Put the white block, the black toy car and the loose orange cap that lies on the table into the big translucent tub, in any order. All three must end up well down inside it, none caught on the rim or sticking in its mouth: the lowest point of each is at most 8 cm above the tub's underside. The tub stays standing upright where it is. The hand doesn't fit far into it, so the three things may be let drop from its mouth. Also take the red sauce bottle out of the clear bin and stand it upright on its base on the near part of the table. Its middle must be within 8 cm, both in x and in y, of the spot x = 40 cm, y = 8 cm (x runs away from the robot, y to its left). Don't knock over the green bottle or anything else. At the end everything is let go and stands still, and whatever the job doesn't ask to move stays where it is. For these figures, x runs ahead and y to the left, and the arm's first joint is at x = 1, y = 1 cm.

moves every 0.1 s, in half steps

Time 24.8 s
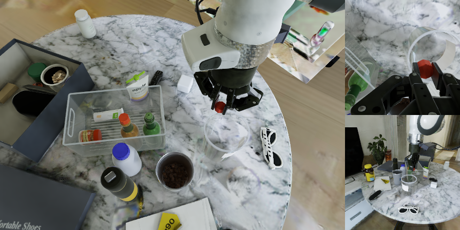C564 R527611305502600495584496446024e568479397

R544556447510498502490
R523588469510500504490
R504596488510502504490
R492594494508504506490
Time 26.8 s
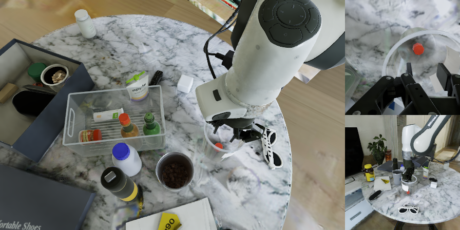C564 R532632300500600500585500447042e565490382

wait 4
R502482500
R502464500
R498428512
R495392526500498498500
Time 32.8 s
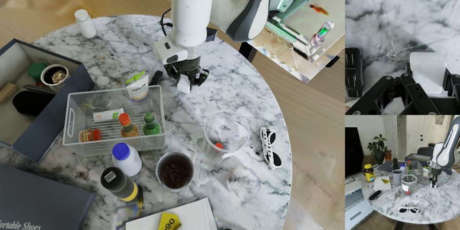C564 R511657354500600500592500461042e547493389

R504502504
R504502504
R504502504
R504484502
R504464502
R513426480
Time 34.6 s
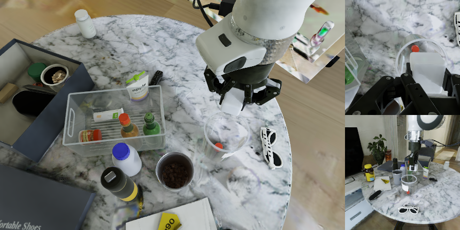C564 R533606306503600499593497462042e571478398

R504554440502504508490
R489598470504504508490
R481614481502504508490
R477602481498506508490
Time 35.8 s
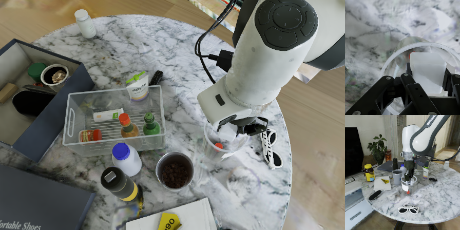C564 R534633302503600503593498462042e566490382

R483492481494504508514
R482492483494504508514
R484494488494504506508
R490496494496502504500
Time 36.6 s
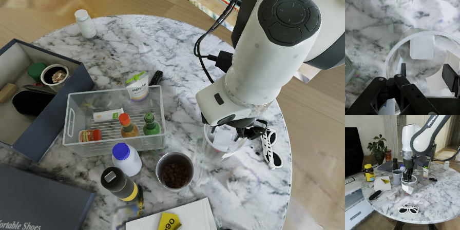C564 R532632300500600500592500460056e565490382

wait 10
R500480500
R500462500
R498422504
R498384508
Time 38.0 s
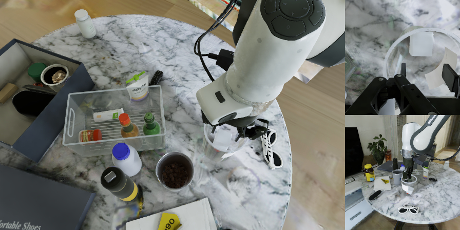C564 R532628299500600499592500460056e566488384

R472388553500500500500
R449406596498500502500
R426456640496498502500
R415496665496498502500
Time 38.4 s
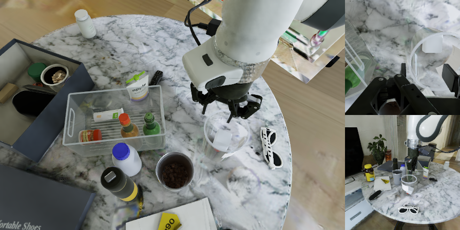C564 R523617309498600497591501459056e567481394

R413522669492496504500
R417532664490496502500
R421532656488496502500
R419530650488498502500
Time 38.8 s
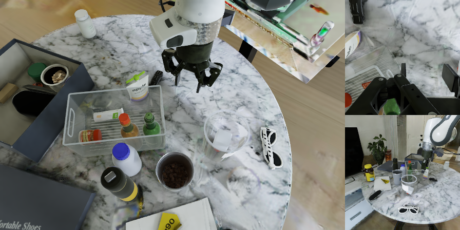C564 R508624333496600493591501459056e563478402

R422524640488498504500
R422522634488498504500
R428520618490496504500
R435520604490496504500
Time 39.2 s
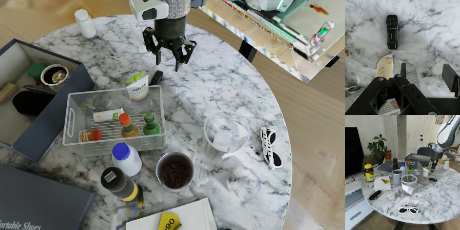C564 R496629354494599489591501458056e558478406

R446526580492496504500
R452536563492496502500
R467546537494496502500
R475554517496496500500
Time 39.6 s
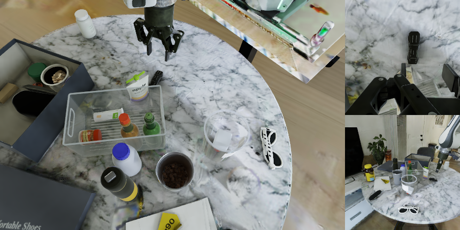C564 R489633365493599486591500458056e553480408

R484548500
R486540488
R486526484
R484514484
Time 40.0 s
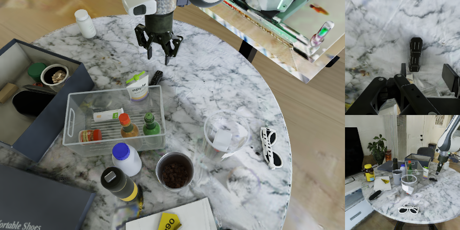C564 R489638365494599486591500459056e549483406

R484506488
R486502490
R486502492
R488502492
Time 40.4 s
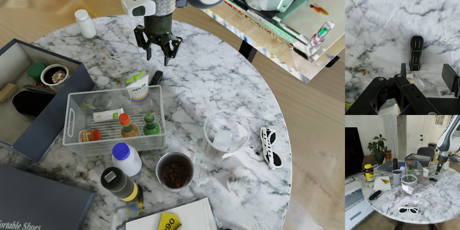C564 R489638365493599485591500459056e548483406

R490504494
R494504494
R498504498
hold
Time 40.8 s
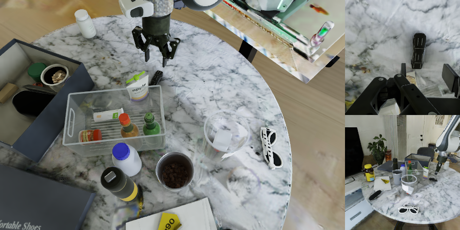C564 R487639364493599485592500460056e547484405

hold
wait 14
R500514498
R500530496
R496560494
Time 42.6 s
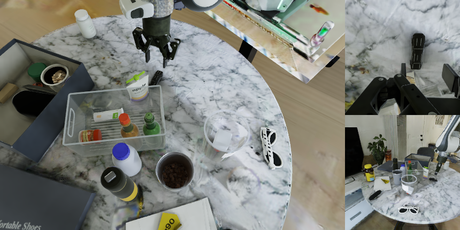C564 R488640364494599484591499460056e546485405

R492588492
R484598488
R480602485
R478584485
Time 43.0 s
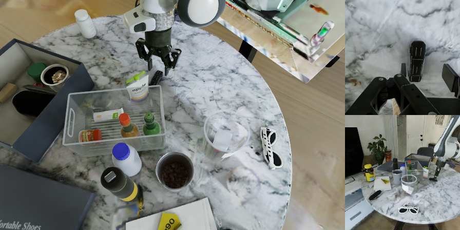C564 R489650363495599485592498460056e538491403

R480564487
R480542489
R482526491
R484516494
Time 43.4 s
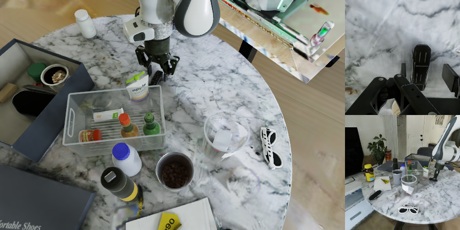C564 R488655362495599485591498460056e534496401

R488512496
R490512498500498506460
R492514498500500504460
R496512500500500502460
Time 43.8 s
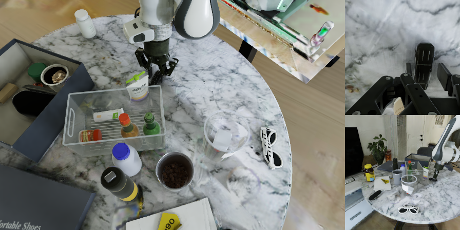C564 R487656362494599484592500460038e533497401

R496508500500500500460
R498502500500500500468
R498500500500500500476
R500500500500500500476
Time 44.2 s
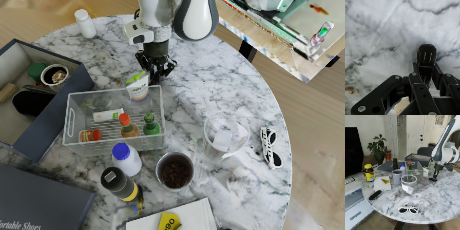C564 R486657362493599484592500460025e533497401

R500500500500500500476
hold
R502482504
R504462506
R508420512
R511380520
R527336521
R546304515502502496490
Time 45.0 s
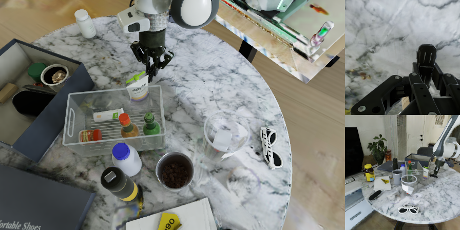C564 R483645362492598484592501460025e540490403

R577308476504508494490
R606326441506514490490
R629366408508520488490
R635400392510522488490
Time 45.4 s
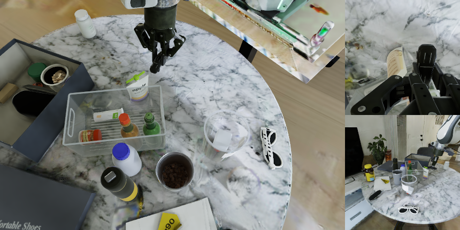C564 R493622350493599485590499457025e560477408

R629424388512524490490
R619436388514526490490
R608438383516526492490
R600436379516526492490
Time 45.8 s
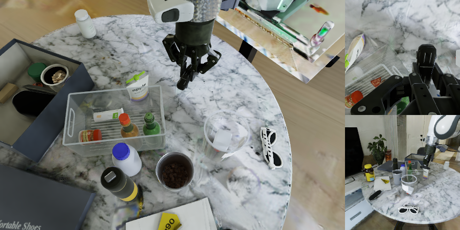C564 R511614330497599489586497449024e568475408

R594436379516526494490
R588438381516526494490
R580460386518526497490
R573482390518524497490
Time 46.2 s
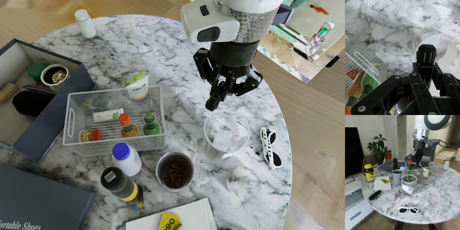C564 R526605310500600493580496440024e570476404

R553532418516520498490
R534574441516518500490
R511600474514514502490
R496608492512510502490
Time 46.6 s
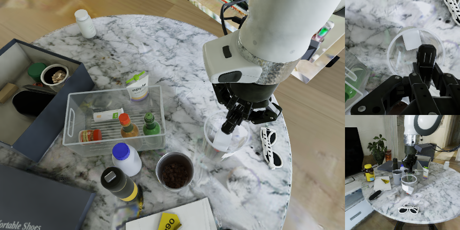C564 R534613301503600497577496436024e567481394

R490596498508508504490
R488582500506506506490
R488562502504506508490
R488548502504506508490
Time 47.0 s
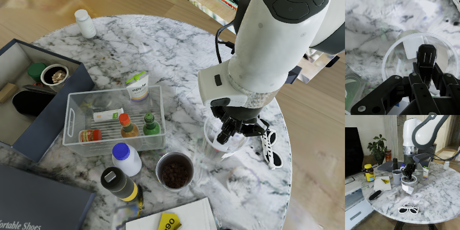C564 R534627300503600499576497435024e563487387

R490532502504506508490
R490522502504504508490
R490510502504504508490
R490504504504504506490
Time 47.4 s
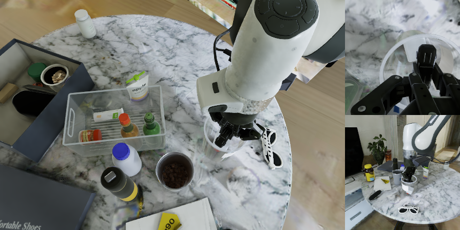C564 R533631300503600499576497435024e562489385

R492498504504504506518
R492498506504504506518
R492496506504504506518
R492498508504504506510
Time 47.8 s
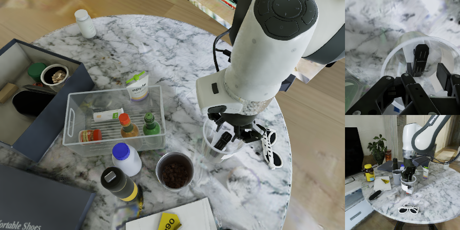C564 R533631300502600499576497435042e562489384

R494498508504504506500
R498498506504504504500
R502498504
R502496504
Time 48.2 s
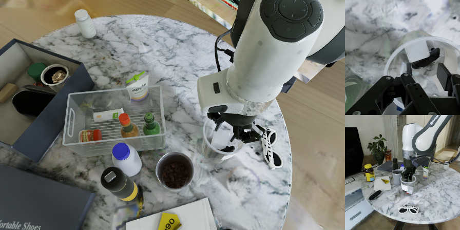C564 R532631300500600500575500434042e563489384

R500496504
R500496506
R500496506
R502496504
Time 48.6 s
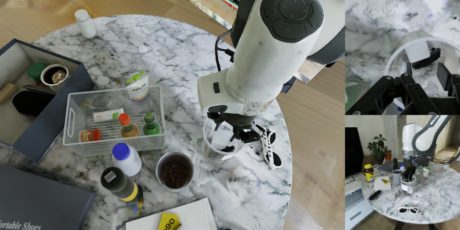C564 R532631300500600500574500433042e563489384

R502496504
R502496502
R502496502
hold
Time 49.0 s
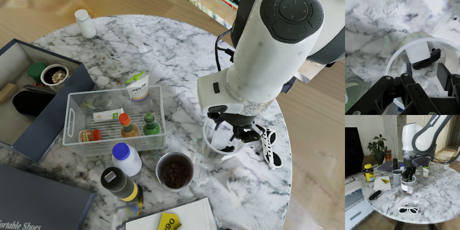C564 R532631300500600501574500433042e563489384

hold
hold
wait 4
R502484502
R502466502
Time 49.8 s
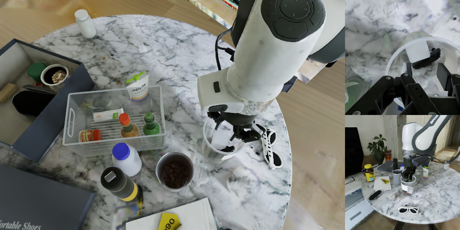C564 R532630300500600501575500433042e563488385

R492430502
R482398501
R438386504498506500500
R398386507498510500500
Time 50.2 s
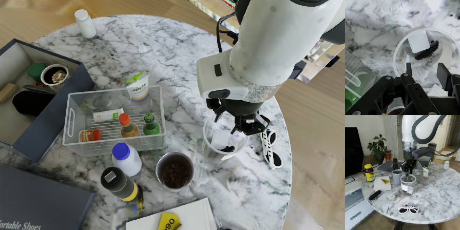C564 R528617301499600501573502432042e565484390

R358416510498514498508
R336448509498514496508
R334476503498514494506
R338494495496512494500
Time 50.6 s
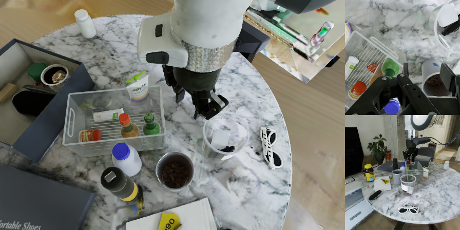C564 R505605305497600501567503426050e561483394

R352504485496512494500
R363510480496510494500
R379512478498508492500
R391512477496506492500
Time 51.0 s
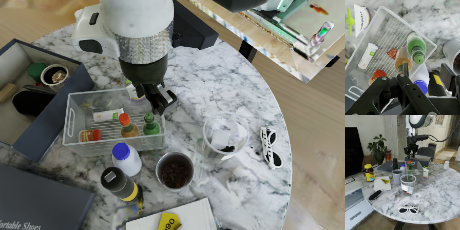C564 R485603307497600502561503421050e554487392

R407514475496504494500
R421514476496504494500
R439516478496502494500
R453516479496500494500
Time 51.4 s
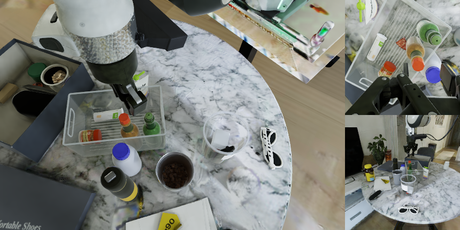C564 R475602307498600502558503419050e550491389

R469516479496498494500
R479518479496498494500
R487518482496498494500
R489518482494498496500
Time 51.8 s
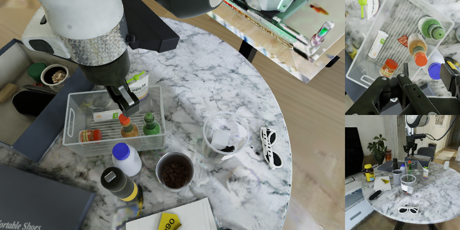C564 R472602306498600502558503419050e548493388

R490518484494496496500
R490518484494496496500
R490516486496498496500
R490512490
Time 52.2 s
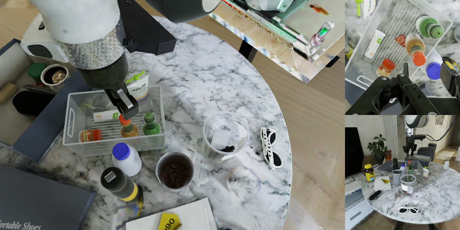C564 R472604305500600501559501419050e547494388

R492508494
R496502496
hold
R502496500
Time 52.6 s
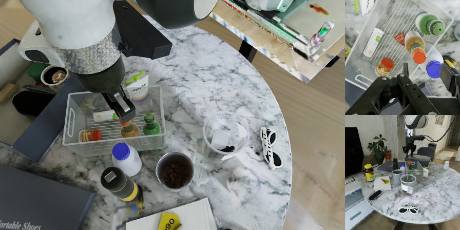C564 R471605304500600500559500419050e546495387

R504496502
R504498502
R504498504
R504498504
R504498504
R504498504
R504498504
R504498504
R504498504
R504498504
R504498504
R504498504
R504498502
R504498502
hold
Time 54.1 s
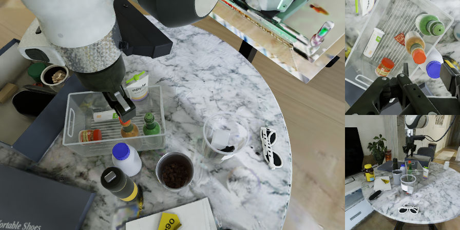C564 R471604304500600500559500419050e546495387

hold
hold
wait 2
R500516498
R500530500
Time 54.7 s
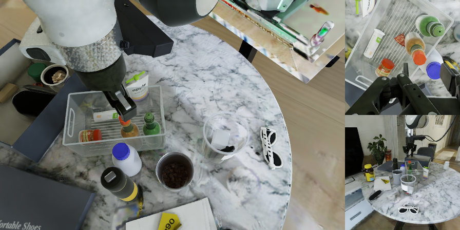C564 R472605305501600501559500419050e546495387

R498558500
R496580496
R492590492
R488590488
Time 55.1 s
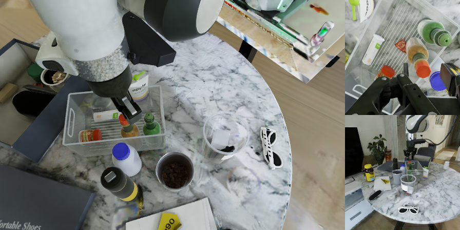C564 R473613306501600502559501419050e546497386

R488572486
R486552484
R486532484
R487518482
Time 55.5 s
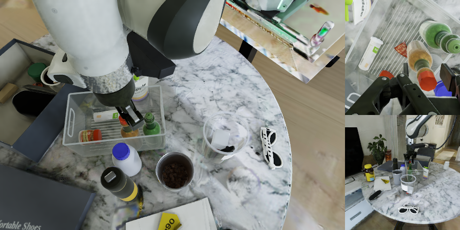C564 R473620306501600502559501419050e544499384

R487514482
R489512482
R488512484496500504460
R488514484496500504460
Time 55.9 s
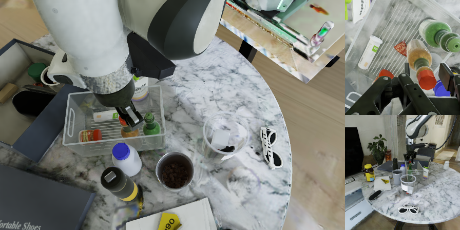C564 R473620306501600501559501419042e544500384

R488514486498500502460
R492512490498500502464
R492506492498500500474
R494506494500500500476
